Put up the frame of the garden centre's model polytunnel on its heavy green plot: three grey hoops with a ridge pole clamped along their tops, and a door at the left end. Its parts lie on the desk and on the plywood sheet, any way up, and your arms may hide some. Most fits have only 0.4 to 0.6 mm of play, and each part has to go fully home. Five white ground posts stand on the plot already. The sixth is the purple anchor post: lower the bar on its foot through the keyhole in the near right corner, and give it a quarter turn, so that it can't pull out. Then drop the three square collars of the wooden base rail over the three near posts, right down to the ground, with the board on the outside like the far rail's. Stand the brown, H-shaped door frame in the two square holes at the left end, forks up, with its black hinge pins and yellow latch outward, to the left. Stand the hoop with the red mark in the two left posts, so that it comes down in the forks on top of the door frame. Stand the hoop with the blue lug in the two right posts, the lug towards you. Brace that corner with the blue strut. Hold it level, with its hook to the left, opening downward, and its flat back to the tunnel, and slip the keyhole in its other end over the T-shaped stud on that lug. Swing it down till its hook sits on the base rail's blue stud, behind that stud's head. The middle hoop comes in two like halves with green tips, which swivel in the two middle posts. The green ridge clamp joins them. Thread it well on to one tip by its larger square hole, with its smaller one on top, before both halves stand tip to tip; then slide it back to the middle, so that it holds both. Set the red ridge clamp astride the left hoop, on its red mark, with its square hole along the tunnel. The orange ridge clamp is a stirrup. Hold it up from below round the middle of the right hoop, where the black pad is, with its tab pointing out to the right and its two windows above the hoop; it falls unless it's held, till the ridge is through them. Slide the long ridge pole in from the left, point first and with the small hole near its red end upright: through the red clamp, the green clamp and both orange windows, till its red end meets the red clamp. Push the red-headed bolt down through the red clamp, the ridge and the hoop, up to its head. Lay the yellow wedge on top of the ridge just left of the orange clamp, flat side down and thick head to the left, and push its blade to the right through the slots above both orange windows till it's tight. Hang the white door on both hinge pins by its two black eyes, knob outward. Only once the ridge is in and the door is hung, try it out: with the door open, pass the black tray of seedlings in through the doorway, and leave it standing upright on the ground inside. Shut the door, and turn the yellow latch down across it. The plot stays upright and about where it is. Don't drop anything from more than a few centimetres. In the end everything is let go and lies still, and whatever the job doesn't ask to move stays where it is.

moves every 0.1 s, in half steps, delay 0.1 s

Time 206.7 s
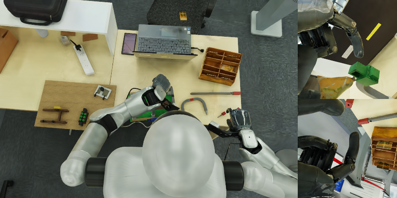C572 R600785320497590543493457590029e645742232 L515789359459588524449499414034e451751305

L494516504
L492516503
L493514502e500512489
L493514502e501514487
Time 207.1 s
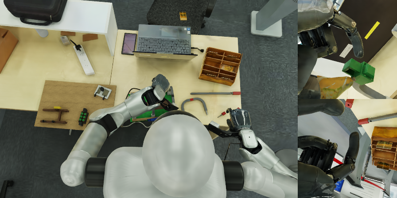C572 R600785320497590543493457590029e645742232 L514791360459588524448500414034e450751305

L497516497
L499512497
L497510501
L496512500
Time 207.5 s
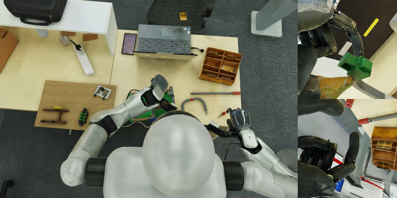C572 R600785320497590543493457590029e645742232 L513793360459588524448500414034e450752303

L496510500
L498506499
hold
hold
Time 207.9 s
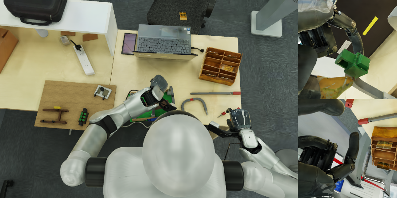C572 R600785320497590543493457590029e645742232 L513795361459588524448499414034e450753303

hold
L501500498500500500489
L500500500500500500489
L500500500500500500495
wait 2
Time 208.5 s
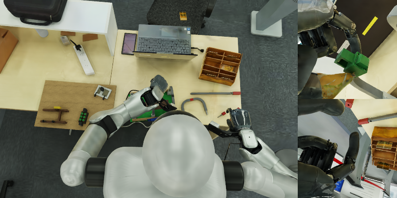C572 R600785320497590543493457590029e645742232 L513795360459588524448499414023e450753303

hold
L500500500500500500494
L500500500500500500494
hold
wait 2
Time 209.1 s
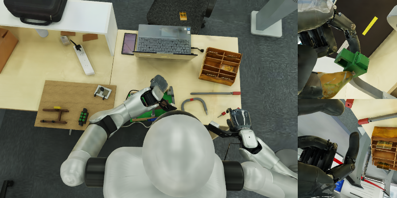C572 R600785320497590543492457590029e645742232 L513795360459588524448499414018e450753303

hold
L500500500500500500485
L500500500500500500485
L500500500500500500486
L500500500500500500486
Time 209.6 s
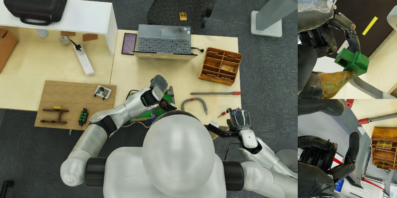C572 R600785320497590543492457590029e645742232 L513795360459588524448499414018e450753303

L500500500500500500486
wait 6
L499500497500510500490
L496500494500518500490
L493500495500522500490
L491500496500522500490
L491500496502522501490
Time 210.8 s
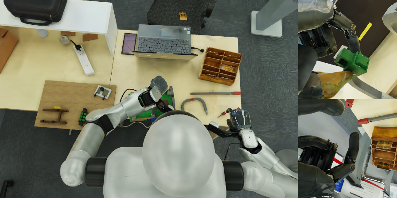C572 R600785320497590543492457590029e645742232 L513795359463588529438499422018e445752305

L490500498502522501490
L488500497500522500490
L488500497500520500490
L488500497500520500490
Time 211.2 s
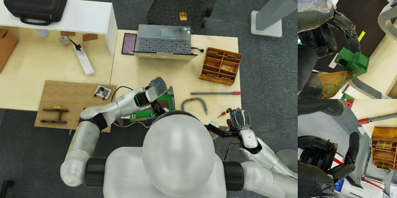C572 R600785320497590543492457590029e645742232 L512795358469588535426500433017e440749307

L488500497501522503490
L487500499501522503490
L489500500500522500490e480498501
L487500499500522500490e481500499
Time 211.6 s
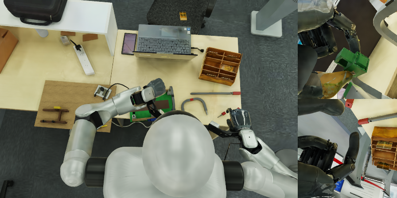C572 R600785320497590543492457590029e645742232 L510795357474588540416500446017e435747309

L489502496500520500490
L488500497499520502490
L488500502499520502490
L488500502502522501490
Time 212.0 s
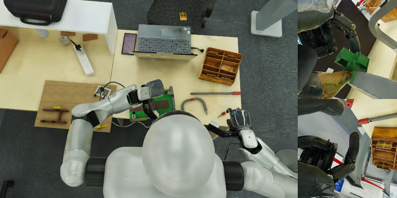C572 R600785320497590543492457590029e645742232 L509795356481588543409500460017e431746310

L488500502502522501490
L487500501500520500490
L488500502500520500490
L488500502499522502490
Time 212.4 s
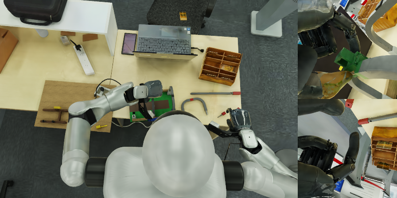C572 R600785320497590543492457590029e645742232 L507795355489588545403500475017e429743311

L488500502501522503490
L492500503502512501490
L494500504
L497502503
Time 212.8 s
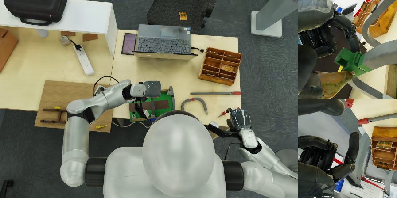C572 R600785320497590543492457590029e645742232 L506795355494588547401500486017e427741313

hold
hold
hold
R462506504506480500529
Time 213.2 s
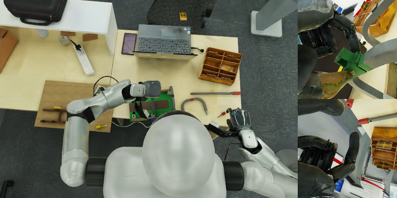C572 R600785320497590543492457590029e644743232 L506795356494588547401500486017e427741313

R423514510513458499529
R408520515515452500516e466556516
R409518518517452500500e463556524
R407518517517452500500
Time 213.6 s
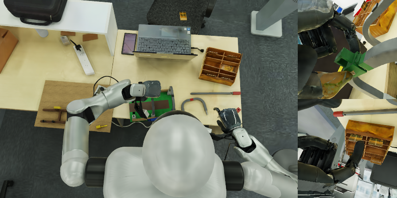C572 R585788321484587548467450580055e640750235 L506795356494588547401500486017e427741313

R406518519518452498500
R406516519518452498500
R406516519518450498500
R408516521518450498500
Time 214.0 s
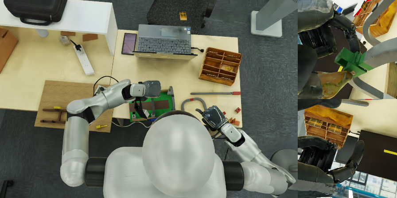C572 R565792323467581549441442557055e632759244 L506795356494588547401500486017e427741313

R408516521516452498500
R406516521516452498500
R404514520517450500500
R444508517511470500500
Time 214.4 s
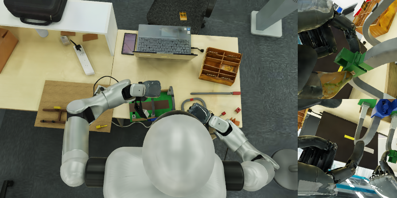C572 R546796326451576542426438525055e623766257 L506795356494588547401500486017e427741313

R483500510504492500500
hold
hold
hold
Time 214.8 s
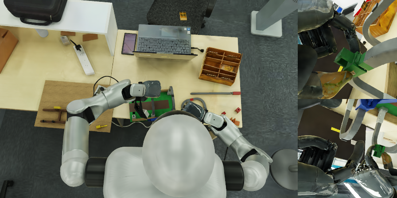C572 R541797328447575541424437517055e619767263 L506795356494588547401500486017e427741313

hold
L498500499
L496500499
L494500500
L492500499
L494500498
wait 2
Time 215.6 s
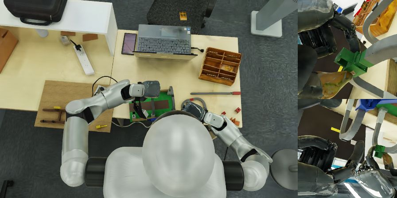C572 R541797328447575541424437517055e619767263 L505795356494588547401500487017e426741312

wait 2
L499500497
L500500496
L500500496
L500500500
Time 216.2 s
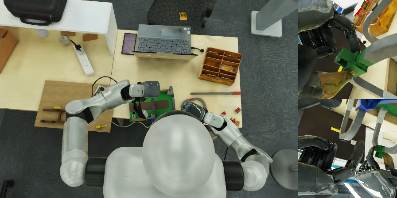C572 R541797328447575541424437517055e619767263 L505795355493588547401500486017e426741312

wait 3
L501498498
L503498497
L502498494
L502498494
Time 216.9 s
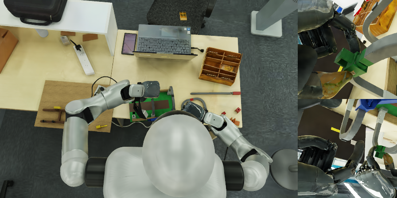C572 R541797328447575541424437517055e619767263 L504795355493588547401500486017e426741312

L500500500
hold
hold
hold
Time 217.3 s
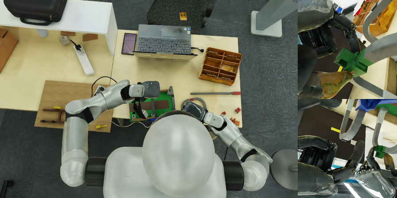C572 R541797328447575541424437517055e619767263 L504795355493588547401500486017e426741312

hold
L503498499
L503496499
L503496497
L502498494
L502498494
L500500500
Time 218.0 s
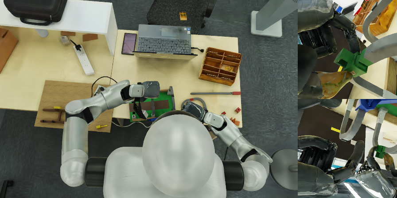C572 R541797328447575541424437517055e619767263 L504795355493588547401500486017e426741312

hold
hold
hold
hold
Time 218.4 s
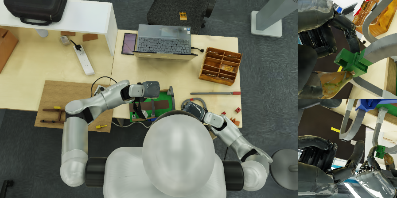C572 R541797328447575541424437517055e619767263 L504795355493588547401500486017e426741312

L503498499
L504498500
L504498500
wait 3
L503498499
L503498497500498500490
L501498496
L502498494
L502500494
L500502494
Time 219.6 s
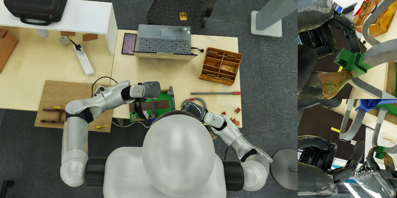C572 R541797328447575541424437517055e619767263 L505794354493588547401500486017e426741312

L500502496
L498502495
L498500495
L498502495
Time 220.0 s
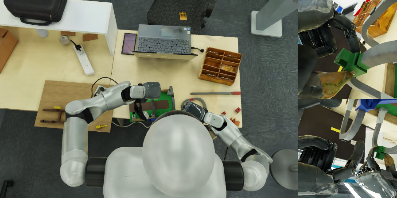C572 R541797328447575541424437517055e619767263 L505794353493588547401500486017e426741312

L500502494500502500490
L501502492500504500490
L499500491
L499500491499504502490
